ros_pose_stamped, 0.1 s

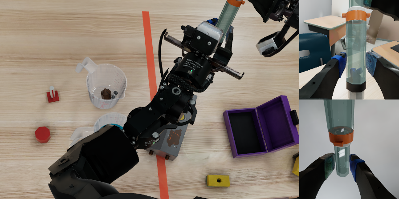R 439 -105 356, 63 76 -17, -65 63 43, 19. L 401 -87 278, 80 -59 7, -59 -79 14, 27. Camera 1 202 865, 37 -20 -91, -8 -98 18
right_pose: {position: {x: 0.4388, y: -0.1054, z: 0.3558}, orientation: {x: -0.163, y: 0.746, z: 0.397, w: 0.509}}
right_gripper: {position: 0.0191}
left_pose: {position: {x: 0.4012, y: -0.0874, z: 0.2782}, orientation: {x: 0.662, y: -0.168, z: 0.677, w: 0.275}}
left_gripper: {position: 0.0269}

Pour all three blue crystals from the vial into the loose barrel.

right_pose: {position: {x: 0.4458, y: -0.1088, z: 0.3716}, orientation: {x: -0.163, y: 0.747, z: 0.397, w: 0.508}}
right_gripper: {position: 0.0000}
left_pose: {position: {x: 0.4002, y: -0.0875, z: 0.2765}, orientation: {x: 0.664, y: -0.166, z: 0.674, w: 0.277}}
left_gripper: {position: 0.0000}
